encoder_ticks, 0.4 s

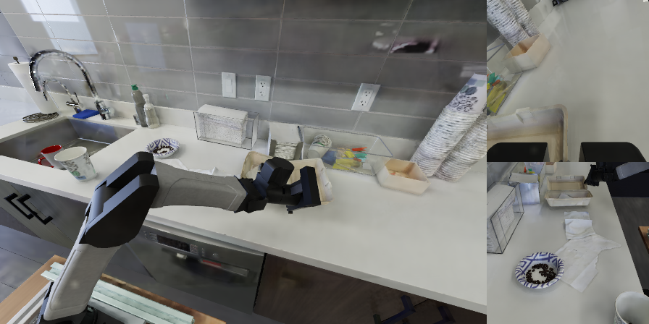R joints -45 128 95 14 17 34, 436 -469 52, 43 -85 -31, -85 -27 -45, 2. Camera 22 -369 482, 76 22 -61, 30 -95 3
1539,3504,3132,2202,2246,2440,2

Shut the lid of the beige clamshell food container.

1570,3476,3017,2454,2326,2335,0
